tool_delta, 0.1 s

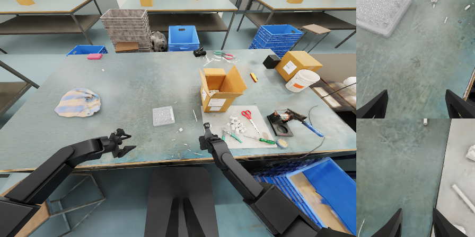R 152 587 199, -13 84 52, 98 1 21, 34. L -251 525 161, 58 71 40, 57 -1 -82, 66. Base. Camera 637, 0 86 50, 100 0 0

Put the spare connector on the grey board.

R514477510506503492502 L500500500500500500501 B500500500
